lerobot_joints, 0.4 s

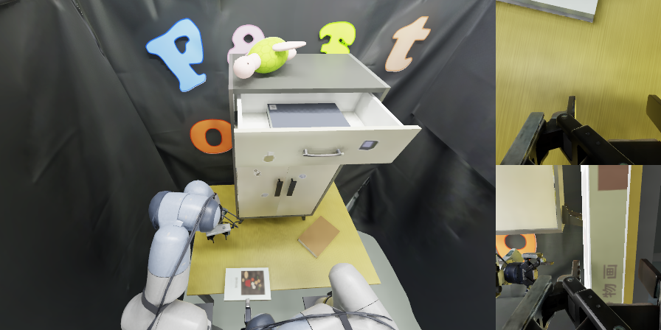R joints 107 90 6 -90 -71 85 93, 100 47 19, 100 -4 -2, -2 2 -100, 64. L joints -15 38 3 -128 -19 145 -6, 404 205 137, -36 -7 -93, -20 98 0, 74. Camera -55 67 1309, 68 -4 -73, -6 -100 1
{"right_j1.pos": 107.2, "right_j2.pos": 90.4, "right_j3.pos": 6.4, "right_j4.pos": -89.6, "right_j5.pos": -71.5, "right_j6.pos": 84.8, "right_j7.pos": 93.0, "right_grip.pos": 73, "left_j1.pos": -14.9, "left_j2.pos": 38.3, "left_j3.pos": 3.2, "left_j4.pos": -128.3, "left_j5.pos": -18.7, "left_j6.pos": 145.5, "left_j7.pos": -6.4, "left_grip.pos": 84}

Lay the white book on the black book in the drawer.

{"right_j1.pos": 106.2, "right_j2.pos": 88.6, "right_j3.pos": 4.9, "right_j4.pos": -92.5, "right_j5.pos": -72.4, "right_j6.pos": 87.7, "right_j7.pos": 92.6, "right_grip.pos": 73, "left_j1.pos": -14.9, "left_j2.pos": 38.3, "left_j3.pos": 3.2, "left_j4.pos": -128.3, "left_j5.pos": -18.7, "left_j6.pos": 145.5, "left_j7.pos": -6.4, "left_grip.pos": 84}
